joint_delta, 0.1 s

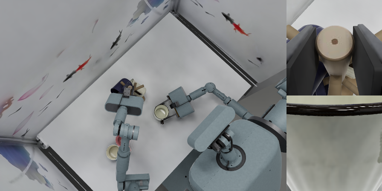R joints 125 -89 -92 -86 68 67 -89, 350 -43 51, 31 86 -41, 94 -34 0, 77. L joints -154 -99 134 -117 -15 95 -2, 525 20 305, 40 -57 -72, -81 -58 1, 25. Camera 277 179 1443, 15 -16 -98, -71 -70 0

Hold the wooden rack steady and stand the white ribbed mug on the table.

R500500500505502498495493 L500500500500500500500494
